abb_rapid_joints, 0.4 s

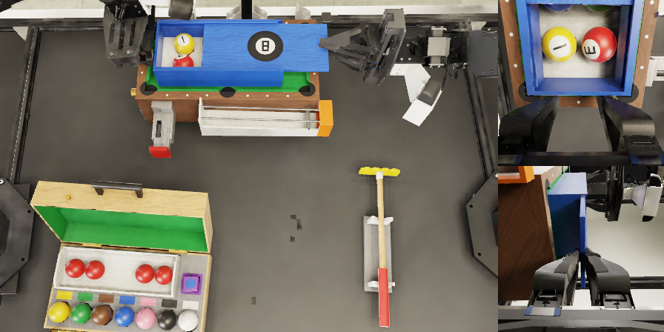R joints -61 14 44 -65 -73 -61, 262 -123 164, 3 100 0, 1 0 100, 4. L joints 43 7 7 -6 69 46, 269 155 155, 0 -17 -98, -100 1 0, 39. Camera -144 -2 782, 33 0 -95, -1 -100 -1
T_ROB_R: MoveAbsJ [-61.3,14.3,44.0,-65.0,-73.2,-61.3], vmax, fine, tool0;
T_ROB_R: g_MoveTo 4.5;
T_ROB_L: MoveAbsJ [42.6,6.9,7.0,-6.5,69.0,46.3], vmax, fine, tool0;
T_ROB_L: g_MoveTo 38.7;

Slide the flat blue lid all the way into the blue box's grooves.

T_ROB_R: MoveAbsJ [-54.7,17.1,39.2,-59.7,-69.3,-62.0], vmax, fine, tool0;
T_ROB_R: g_MoveTo 0.0;
T_ROB_L: g_MoveTo 38.3;
